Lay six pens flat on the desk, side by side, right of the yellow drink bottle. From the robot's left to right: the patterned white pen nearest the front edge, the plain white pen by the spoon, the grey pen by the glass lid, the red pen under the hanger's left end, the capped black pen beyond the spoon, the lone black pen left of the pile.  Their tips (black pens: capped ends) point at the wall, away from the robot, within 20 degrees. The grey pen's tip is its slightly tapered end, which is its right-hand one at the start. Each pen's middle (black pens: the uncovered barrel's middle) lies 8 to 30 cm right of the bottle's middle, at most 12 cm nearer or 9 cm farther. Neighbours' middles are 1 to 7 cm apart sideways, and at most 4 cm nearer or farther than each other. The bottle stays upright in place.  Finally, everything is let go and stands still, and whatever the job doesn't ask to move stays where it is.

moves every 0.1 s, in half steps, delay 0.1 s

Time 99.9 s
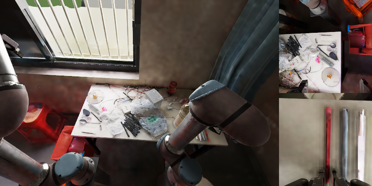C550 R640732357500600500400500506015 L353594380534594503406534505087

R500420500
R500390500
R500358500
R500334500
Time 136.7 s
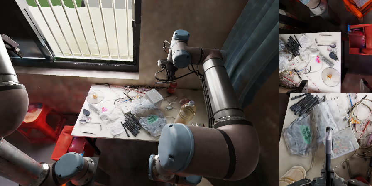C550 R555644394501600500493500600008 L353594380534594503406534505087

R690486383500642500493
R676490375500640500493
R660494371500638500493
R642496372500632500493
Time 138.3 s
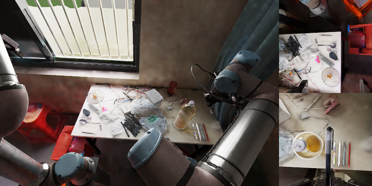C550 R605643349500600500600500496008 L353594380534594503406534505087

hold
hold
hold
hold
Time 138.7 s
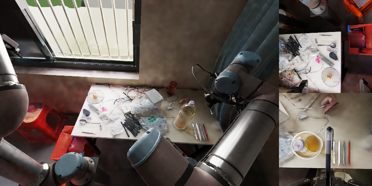C550 R605643348500600500600500494008 L353594380534594503406534505087

R508508504
R528528512
R556560523
R591600533
R621642536
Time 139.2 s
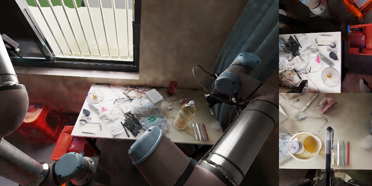C550 R608646350500600500600500493008 L353594380534594503406534505087

R643682534
R654718524
R620676514
R616694500
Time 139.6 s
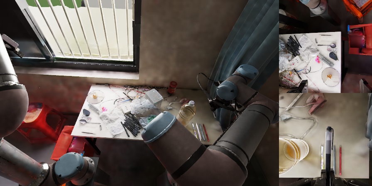C550 R624666354500600500600500493008 L353594380534594503406534505087

R610708486
R606730470
R580686471
R567688459
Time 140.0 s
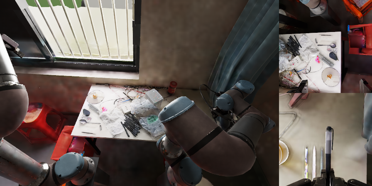C550 R638690353500600500600500493008 L353594380534594503406534505087

R551682451
R541682443
R529670442
R517644446
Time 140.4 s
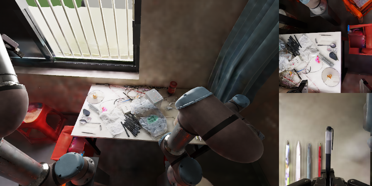C550 R645712347500600500600500493008 L353594380534594503406534505087

R509606458
R504568472
R502540484
R500520492
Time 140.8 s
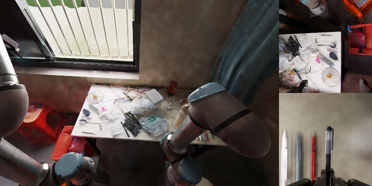C550 R647726342500600500600500493008 L353594380534594503406534505087

R500510496
R500506498
hold
hold
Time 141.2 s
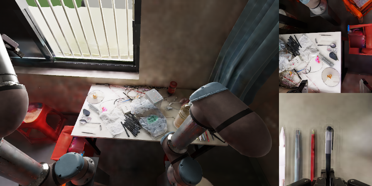C550 R647728341500600500600500493008 L353594380534594503406534505087

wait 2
R500512500
R500524500
R500524500
R500522500
R500514500500498500514
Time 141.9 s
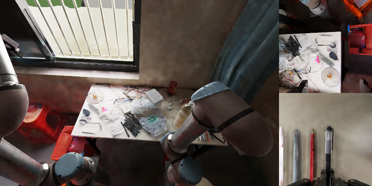C550 R647730341500600500600500493008 L353594380534594503406534505087

R500508500500500500507
R500504500500500500507
R500502500500500500507
hold
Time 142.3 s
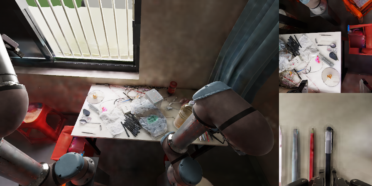C550 R647731341500600500600500494015 L353594380534594503406534505087

hold
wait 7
R500478500
R498456500
R494420500
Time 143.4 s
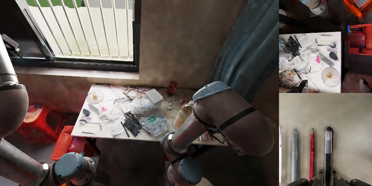C550 R647731341500600500600500494014 L353594380534594503406534505087

R492390502
R480358500
R468336499
R450324497
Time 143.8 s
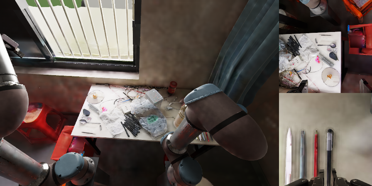C550 R646720341500600500600500494014 L353594380534594503406534505087

R456362497
R446360497
R430362495
R412354495
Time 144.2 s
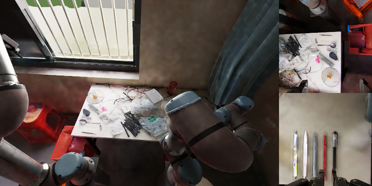C550 R640702341500600500600500494014 L353594380534594503406534505087

R392352494
R410386493
R400388494
R388394492
